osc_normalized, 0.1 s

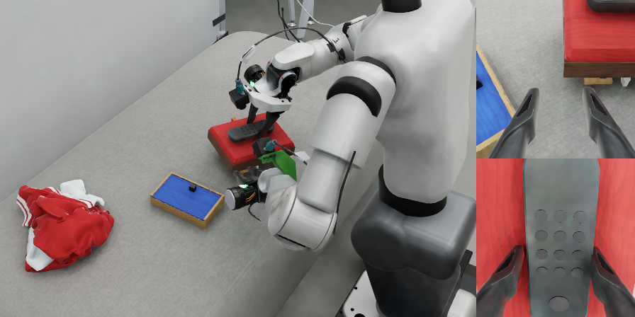R 274 -18 82, 28 21 -94, 85 -50 14, 40. L 225 103 76, 82 -49 -30, -52 -85 -6, 28. Camera -232 934 895, 38 -67 -64, -87 -50 1

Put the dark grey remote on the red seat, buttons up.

[-0.019, -0.008, 0.066, 0.000, 0.000, 0.000, -1.00, 0.000, 0.000, 0.000, 0.000, 0.000, 0.000, -0.43]
